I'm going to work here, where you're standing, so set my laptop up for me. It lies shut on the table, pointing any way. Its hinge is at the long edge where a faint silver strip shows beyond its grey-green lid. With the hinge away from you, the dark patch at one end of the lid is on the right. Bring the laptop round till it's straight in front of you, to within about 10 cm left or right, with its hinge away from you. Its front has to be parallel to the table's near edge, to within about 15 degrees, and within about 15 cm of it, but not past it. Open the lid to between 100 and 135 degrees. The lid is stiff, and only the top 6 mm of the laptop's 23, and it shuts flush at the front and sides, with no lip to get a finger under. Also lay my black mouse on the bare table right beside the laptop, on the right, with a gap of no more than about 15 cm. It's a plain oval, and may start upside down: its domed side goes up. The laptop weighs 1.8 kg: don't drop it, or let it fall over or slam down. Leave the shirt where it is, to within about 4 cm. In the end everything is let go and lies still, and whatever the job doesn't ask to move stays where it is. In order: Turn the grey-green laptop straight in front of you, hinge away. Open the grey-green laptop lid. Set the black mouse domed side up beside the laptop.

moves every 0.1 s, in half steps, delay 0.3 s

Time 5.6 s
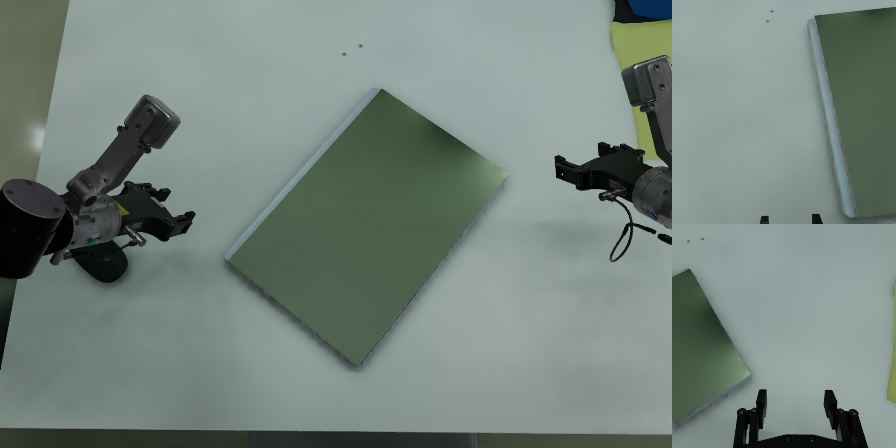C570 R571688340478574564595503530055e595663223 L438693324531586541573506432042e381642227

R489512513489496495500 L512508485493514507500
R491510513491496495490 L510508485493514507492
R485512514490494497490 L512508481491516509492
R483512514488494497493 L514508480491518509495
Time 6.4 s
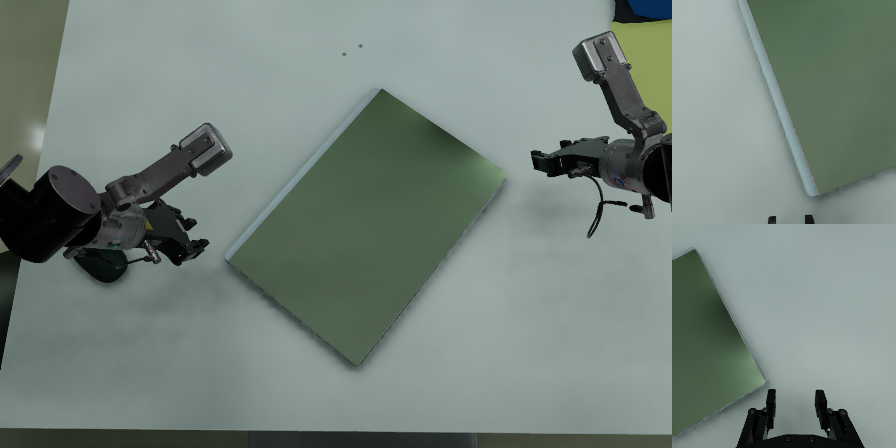C570 R564694344476583550593506535038e604651237 L444696316530593523555504416028e379634236

R492506515491494495500 L516506482493516507500
R485506514492494497489 L514506484493516507492
R481510512490494497489 L514508482493516507492
R483510512488494497493 L516508482493516507495
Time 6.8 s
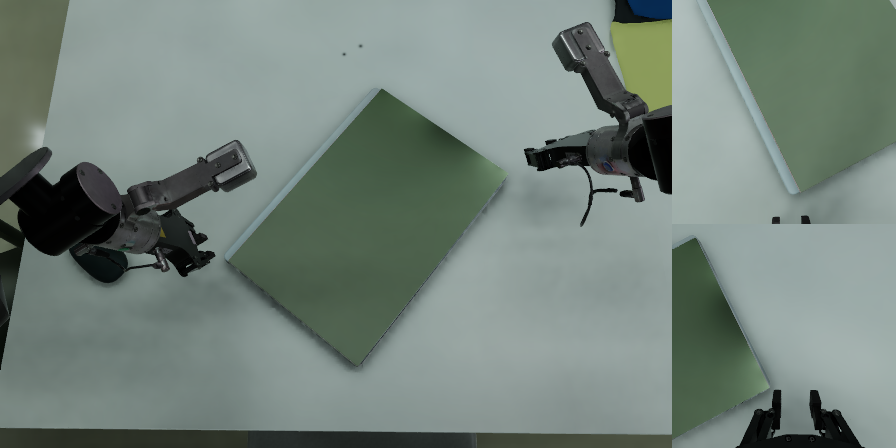C570 R561697346476587542592507539027e606644245 L447698311526595514543501410020e380631241

R485508514490494499500 L516508484493516507500
R493502511 L511504493496510504500
R493502509496498498491 L509502493496508502495
R491506507494496497491e497468528 L509504489494510505495
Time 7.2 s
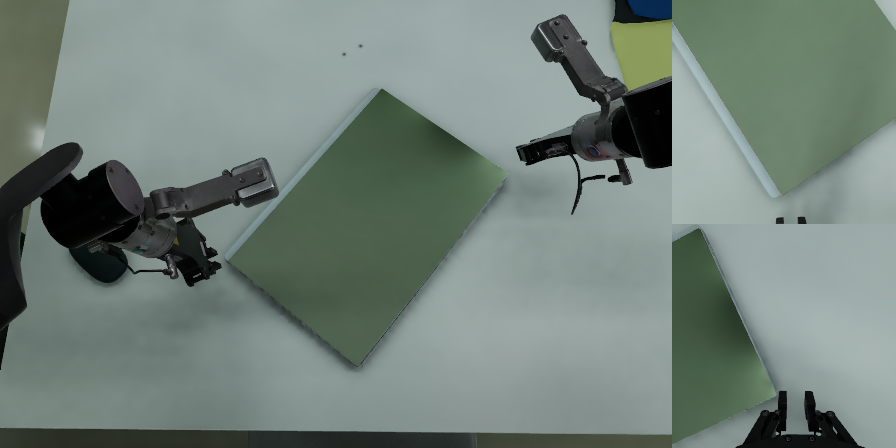C570 R558699348475591534590509542017e604639253 L450700307523597505533498406013e381630246

R487506507492496499495e495464531 L511506489494512505500e507482523
R495504511494496497500 L511506489496510504500e504478522
R493502511496496498500 L505504493499508506500
R491504507496498498500 L507502493496508504500
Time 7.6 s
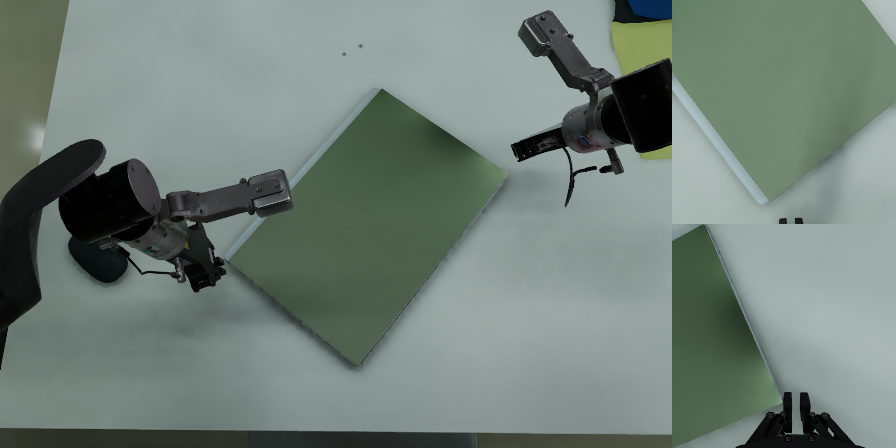C570 R556701349475592529589511544007e603635258 L452701304520598500526495404007e383629249

R493504507496498498500 L507502491496508502500
R494504505496498498493e496470521 L506504495498506502494
R496504504498498498493e500466518 L506506495498506502494
R505504506 L506506495498506502500e504482516
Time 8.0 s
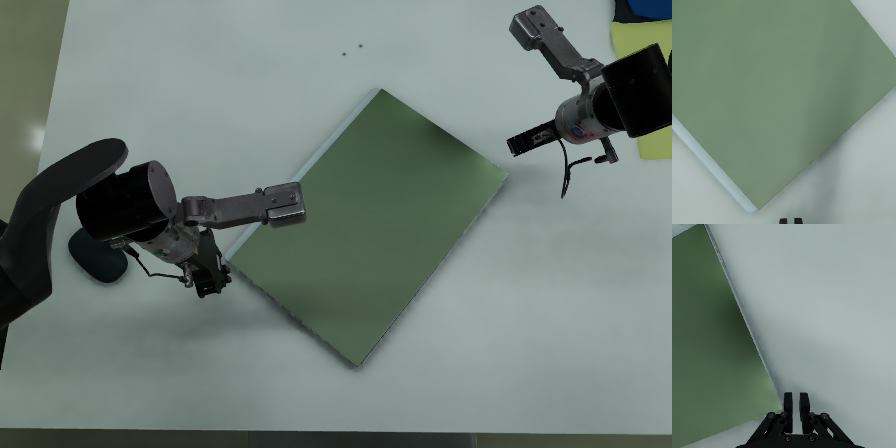C570 R554702351475594525589511545007e601632262 L453702302517598496520493402007e384626253

R502504504498500498500 L504506498e504480516
R498504502 L500504500498504502500
R496504504498498500500e496476515 L502504498498504502500
R496504502e496472515 L504504498498504502500
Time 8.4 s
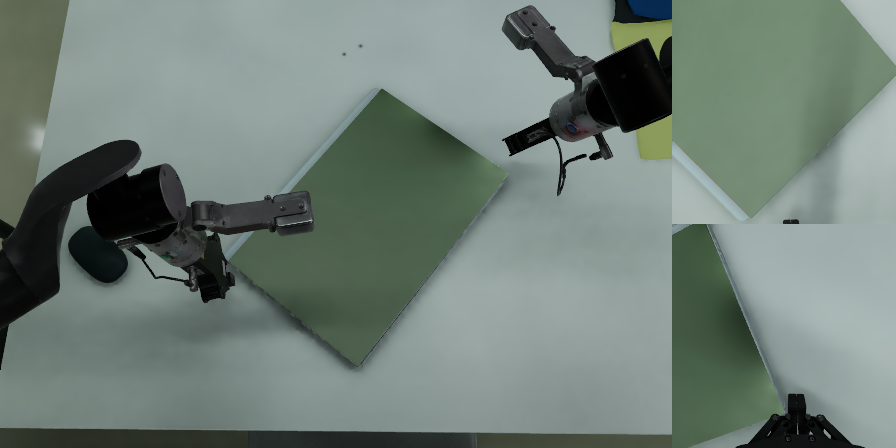C570 R553703351476594523588512546000e600628264 L455703300516599494517491402000e385625255

R503502506498498496500 L504504496498504502500
R501504506 L504506496498504502500
R496504504 L504506498498504502500e506484515
R496504502498498500500 L506506497498504502500e506482515
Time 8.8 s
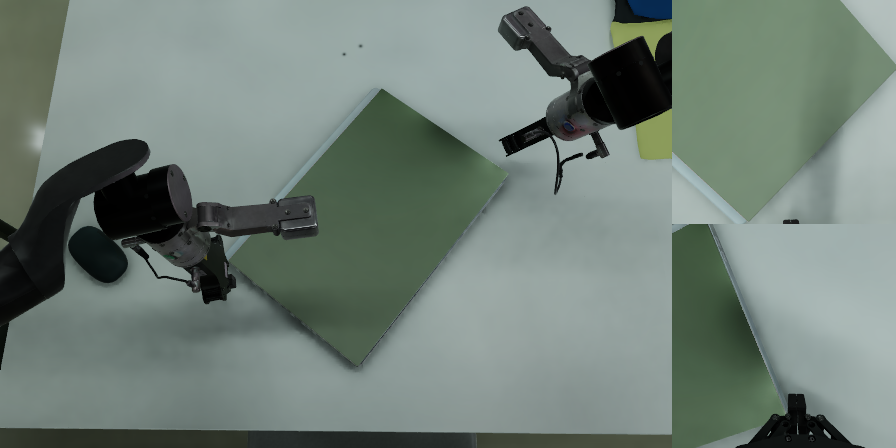C570 R552704351475594521588513546000e600625266 L455704300514599493515490402000e385623257

R496504502e493478513 L502504500500506502500
Re497478510
R504500504
hold
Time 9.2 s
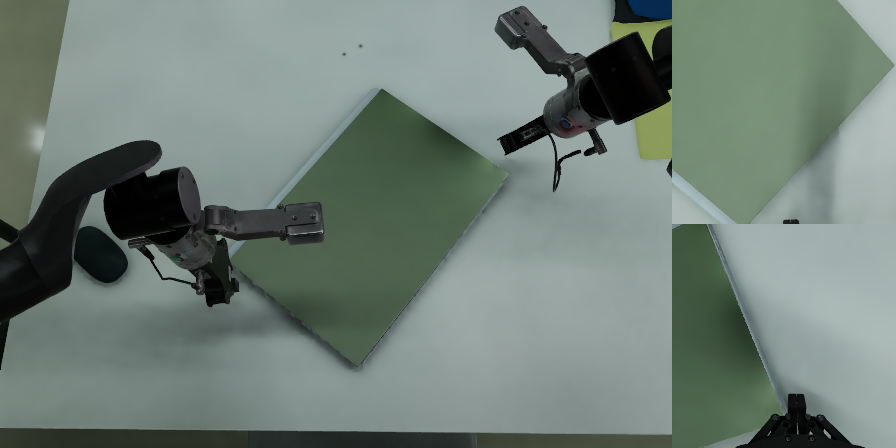C570 R552705352475595519587514547000e598624268 L456705299513599491512489401000e386621259

hold
hold
R498510502 L498510504
R496522504 L496522504
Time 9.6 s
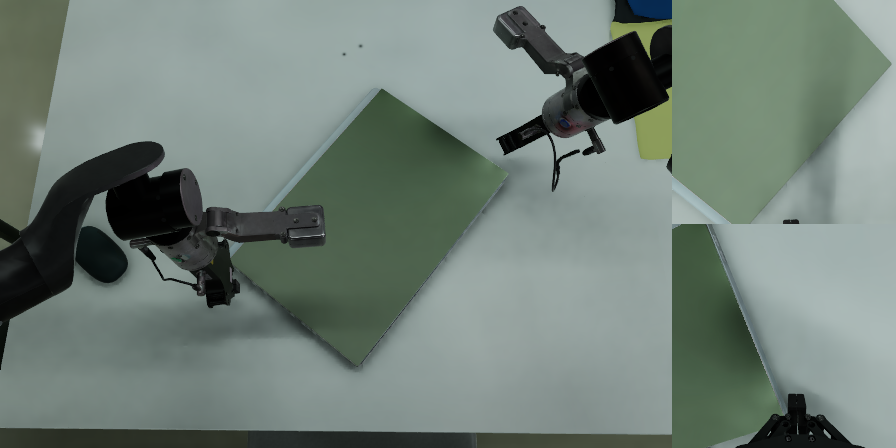C570 R552705352475595519587513547000e598622269 L456706299513599490510489401000e387621259

R494530501 L494532503
R494534499 L494534501
R496524498 L496522500
R495522494e493494507 L502522502
R493526493e495494507 L507526505
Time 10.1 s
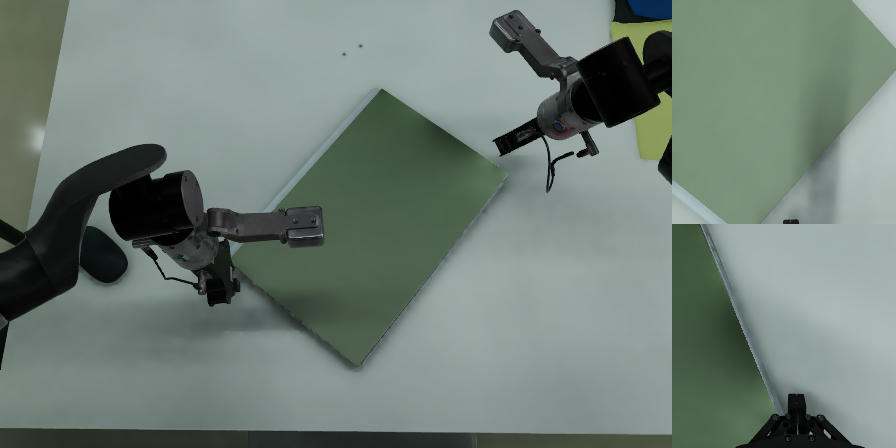C570 R551708353475595520587513547000e596623270 L455709300513599491510490401000e387622259

R499518494 L504520502
R497506492 L504508502
R493502491 L507502507
R491502489 L507502509
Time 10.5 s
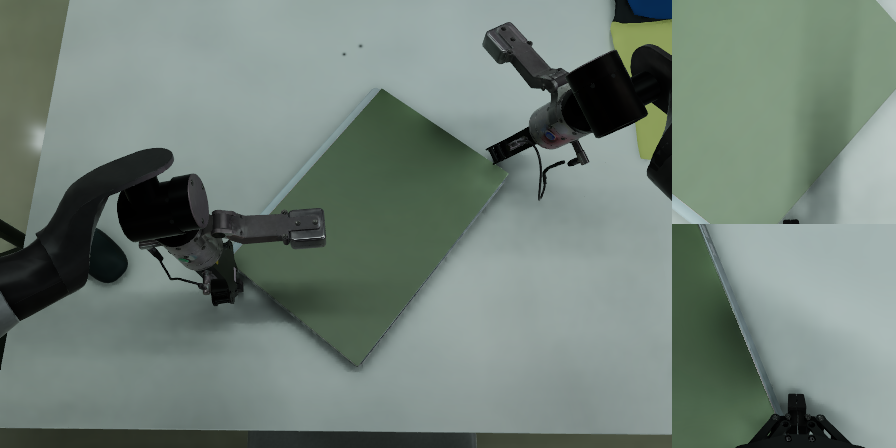C570 R550713352475595519587513547000e595623271 L456713301513599491510489401000e389625260

R493502489 L505500510
R493504489 L503498508e507490511
R493506487e502490502 L503498508e505488512
R490506485e502486504 L501496510
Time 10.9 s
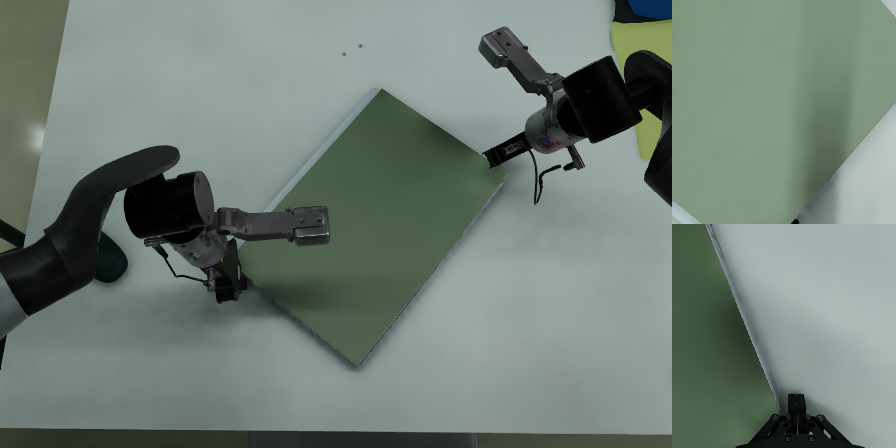C570 R549714351476595520587513547000e595623270 L457714302513599490510489401000e390625261

R490506481 L501496512
R490506477496496498500 L499496514502498502500
R489506473494496499500 L498496514
R489506471494496499500 L496494517
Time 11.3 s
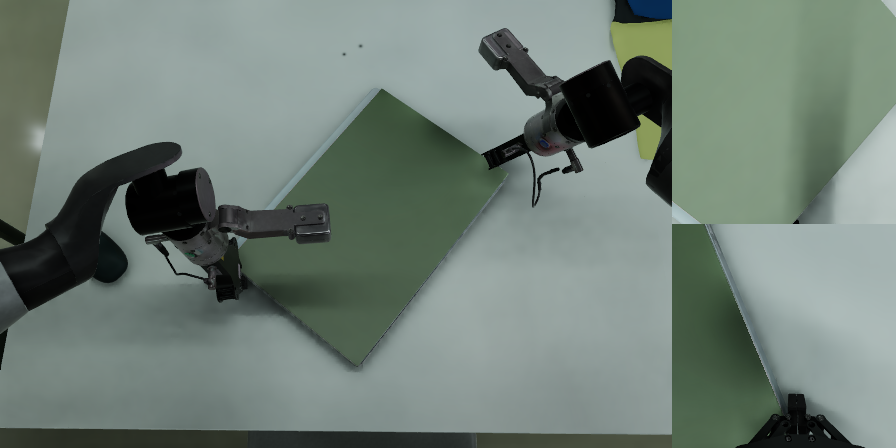C570 R549714351476595521588512546000e596622270 L457714302512599489510488401000e390624263

R489506471494496499500 L494494517
R487506471494496501500 L494494517502498500500
R487506471494496501500 L494494517
R485506471494496501500e502484502 L494494517
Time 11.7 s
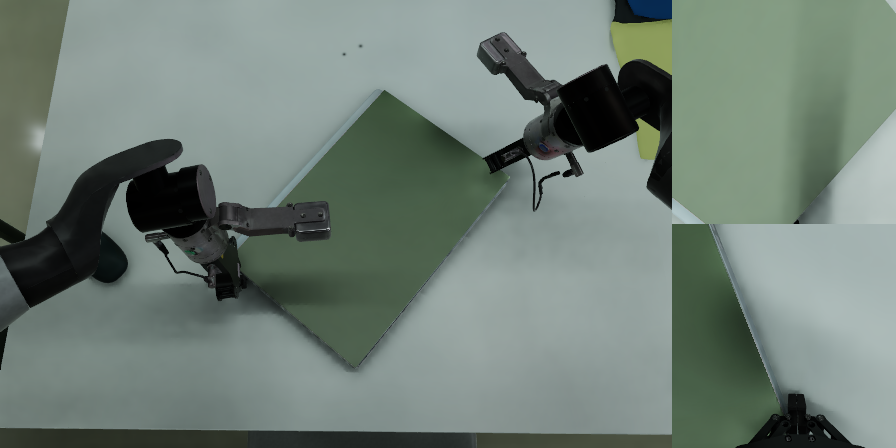C570 R550714349479595521588509547000e597621270 L456714302512599488511487401000e391624263

R485504469494496501500e502482504 L494494517504498502500
R485504469494494499500 L494494517
R485504469494494501500 L494494517
R483504472494496501500 L494494517502498500500
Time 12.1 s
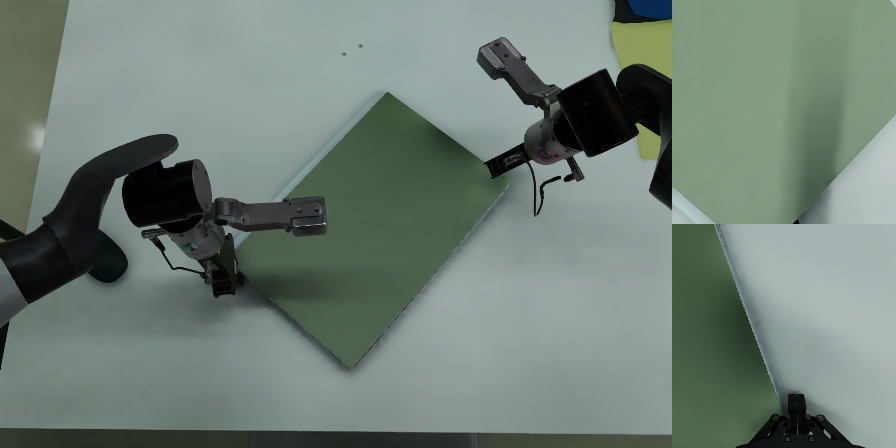C570 R550714347480596521588508547000e598620269 L455714303511599488512486402000e391623263

R483504472494496501500 L494494517
R483504472494496501500 L494496515
R483504470494496501500 L496496515502498502500
R481504470494496501500e500484504 L494496517e503486508
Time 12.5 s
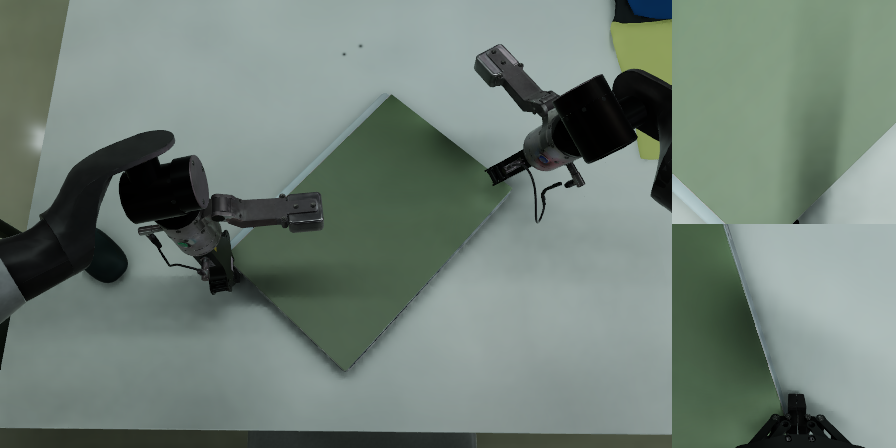C570 R550714345482596520587506548000e599618269 L454714304511599488513486402000e391623264

R481504470494496503500e500482504 L494496517e501486508
R481502470494494501500 L494496517
R481502470494494501500 L496496515504498500500
R479502470494494503500 L496496515
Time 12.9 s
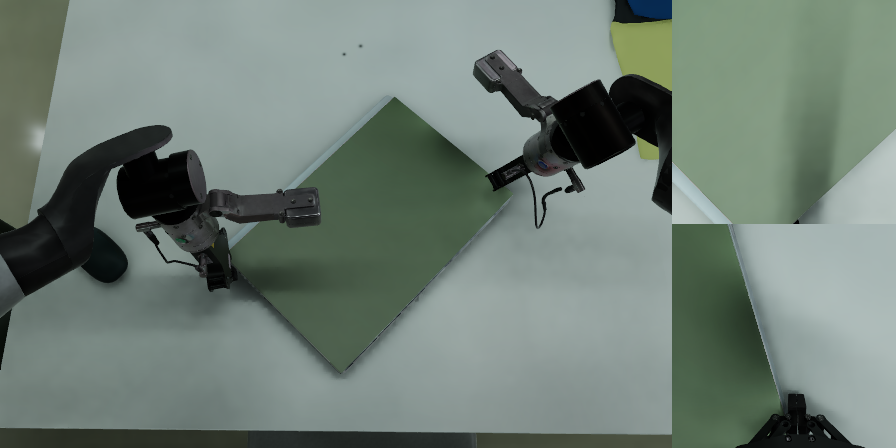C570 R551714343484597519587505548000e599617269 L453714305511599487514485402000e391622264

R479502470494496503500 L496496517502496500500
R479502472494496503500 L496496517
R479502470494496503500 L496494517
R479502470494494501500e496484504 L496494517
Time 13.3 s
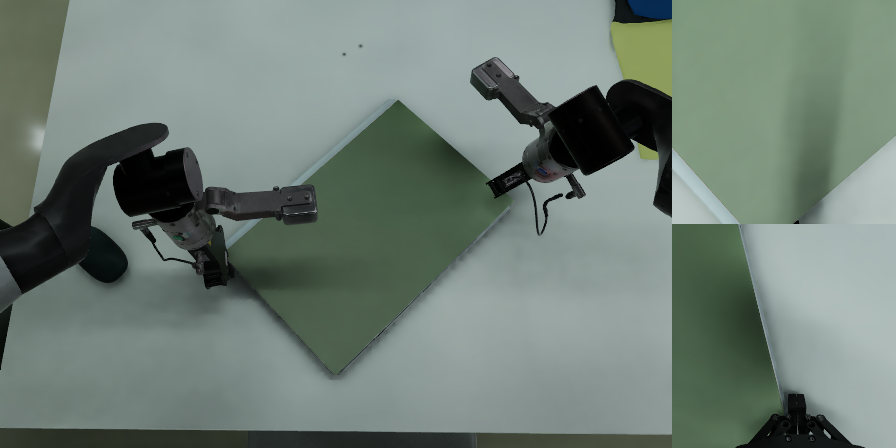C570 R551714340486597518587503550000e600615269 L452713306510599487515486402000e391621264

R477502470494494501500e497482506 L498496516502498502500
R477502472494494501500 L498496516e505488510
R477502472494496503500 L498496516e503486508
R477502470494496503500 L496496517
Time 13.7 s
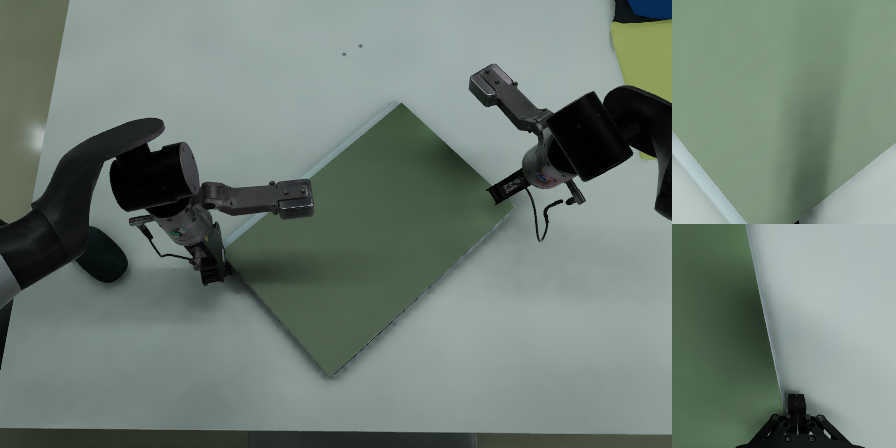C570 R551714338487598518586502550000e601614269 L451713307510599487516485402000e391620265

R477502468494496503500 L496496517
R477502470494494503500 L498496516504498500500
R475502471494494503500e496486504 L498496516
R475502469494494503500e497484506 L498494516502498502500
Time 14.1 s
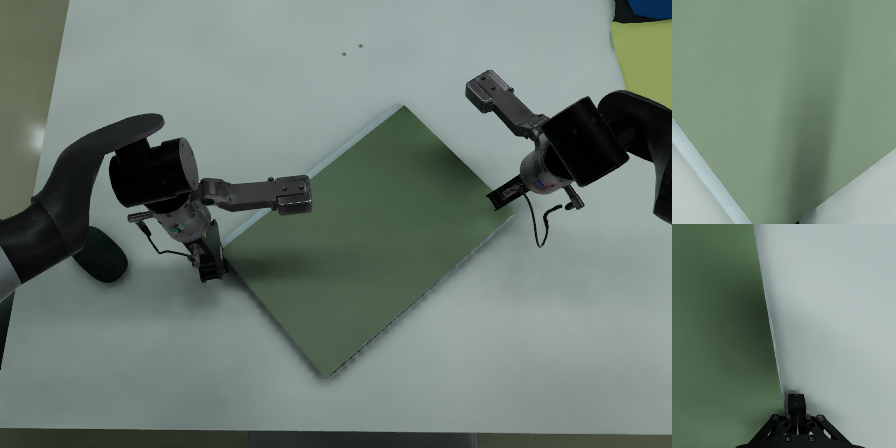C570 R551714335490598517586500551000e601613269 L450713308510599486517485403000e392619266

R475500469494494501500 L498494518
R475500471494496503500 L500494516
R475500471494496503500 L499496514
R475500476496496504500 L501496514
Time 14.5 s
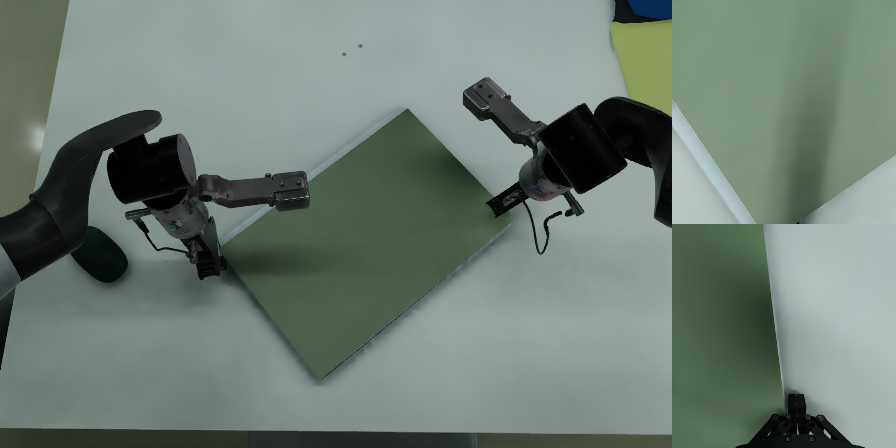C570 R551714333491598516585499553000e601611269 L449713309509599486518485403000e392619266

R475500476496496504500 L501496514502498500500
R475500474494496503500e495488507 L501496514
R475502474494496503500e493486509 L501496514e505486508
R473500477496494504500 L501496514e503486508
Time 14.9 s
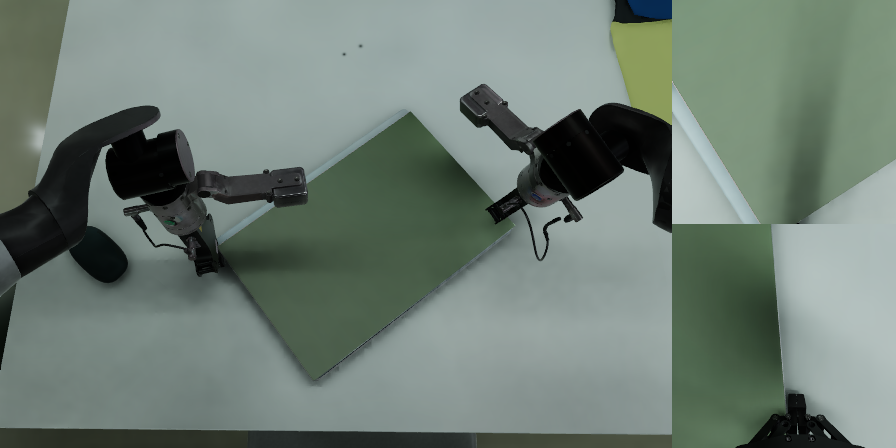C570 R551714331493599516585498553000e601610269 L448713310509599485519484403000e392618266

R473502475494496505500 L500496516
R475502474494496505500 L501496514
R475502476494496505500 L503496512
R475502474494496505500 L501496514504500500500
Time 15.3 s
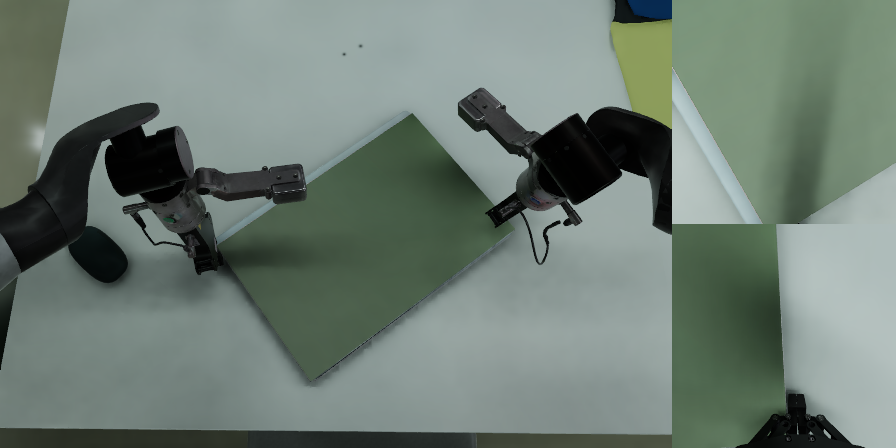C570 R551714329494599515584497554000e601608269 L448713311508599485520484403000e393617267

R475502472496496504500 L501496514
R475502471494496505500 L501496514504498502500
R475502472494496505500e496488504 L503496514
R475502472494496505500e496488504 L503494512
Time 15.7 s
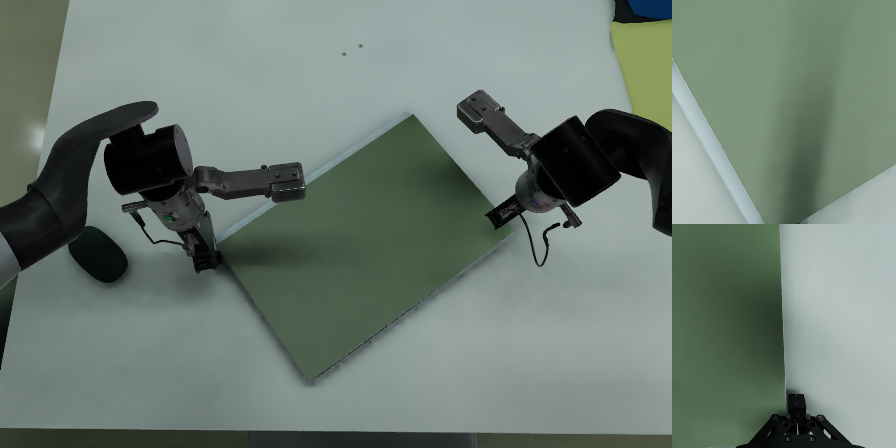C570 R551714329495599516584496554000e601608269 L447713311508599485520484403000e393617268

R475502471494494505500 L503494514
R475502471494496505500 L501496514
R475504472494496505500 L503496512
R473504477495496507500 L505496512e505488508
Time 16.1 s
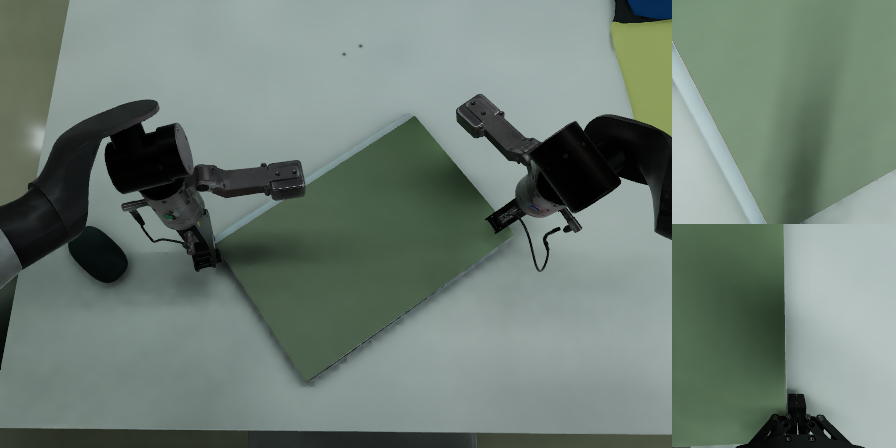C570 R551714327495599516584496555000e601607269 L447713312507599486521484404000e393617268

R473504477495496507500 L505496512e505488508
R475504476495496507500 L505496512
R475504476494496505500 L505496510
R473504477492496505500 L505496510
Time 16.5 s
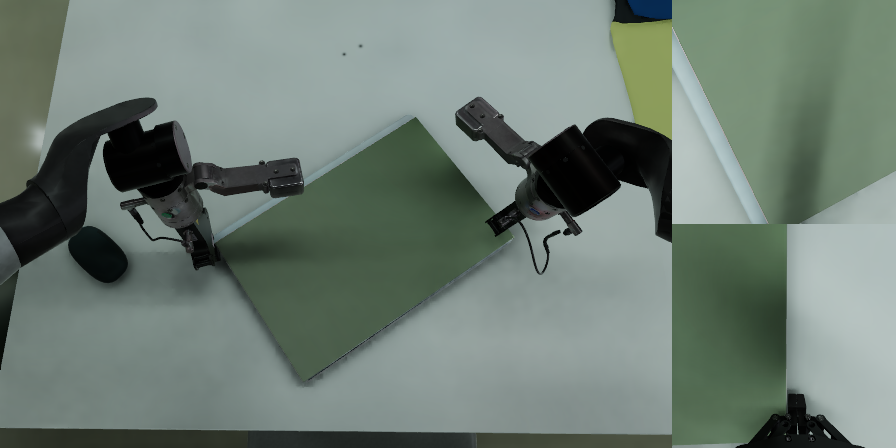C570 R551714327495599516584495555000e602606269 L447713312508599485522484404000e394616268

R473504477492496505500 L505496512
R473504477493496507500 L505496510
R473504477495498507500 L505496510
R475504476495498507500 L505496512
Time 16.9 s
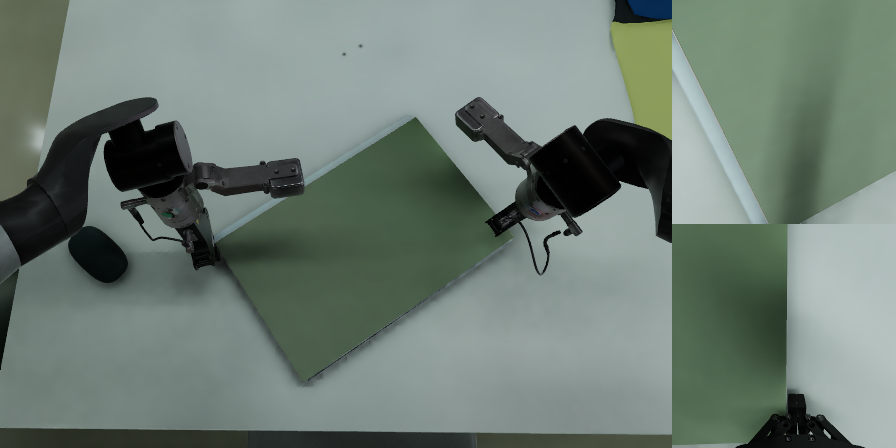C570 R551714327495599516583495555000e602606268 L447713312507599485521484404000e394615268

R473504477495496507500 L505496512
R474504479493496507500 L505496510
R474504479492496505500 L505496510
R476504478494496505500 L505496510
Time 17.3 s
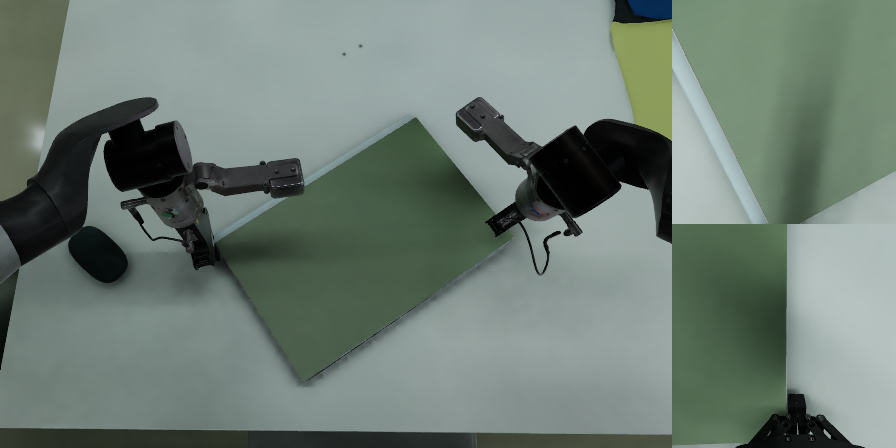C570 R551714327495599516584495555000e602606268 L447713312507599485521484404000e394615268

R475504472494496505500 L503496514502500500500
R474502467494496505500 L502496516
R472502463494494505500 L502494516
R472502463494494505500 L502494516504498500500
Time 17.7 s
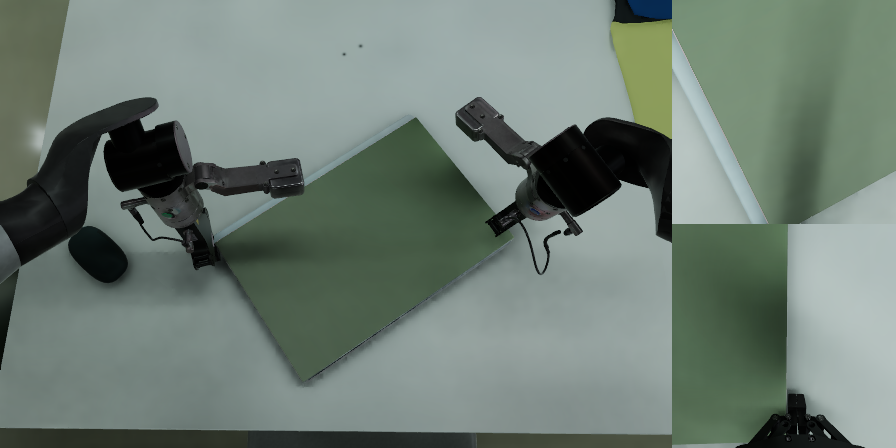C570 R551714326495599516583495555000e602606268 L447713312507599485521484404000e394615269

R472502467494496505500 L504494516
R474502467494496505500 L505494513
R474502465494494505500 L505496513
R472500465496494504500 L506496515502500500500
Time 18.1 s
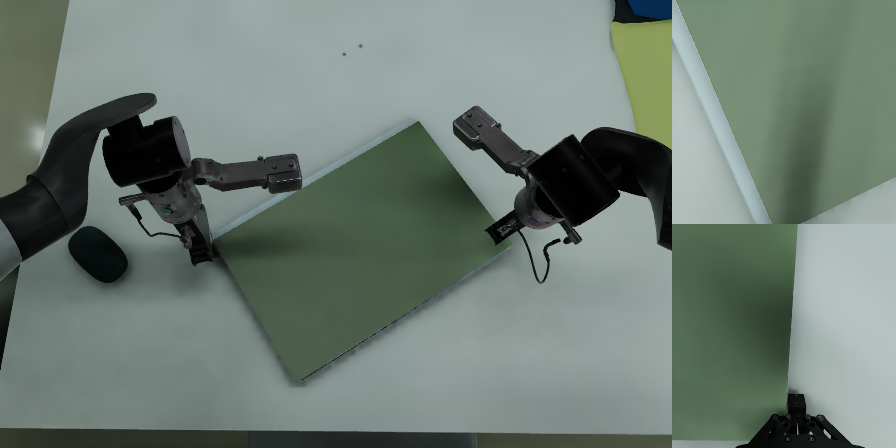C570 R551714324496599516583494556000e603606268 L446713314507599485523484404000e394615269

R472500467496496504500 L506494515
R472500467495496507500 L506494515502500500500
R472500467495496507500 L506494515
R472500467496494504500 L508496515502500500500
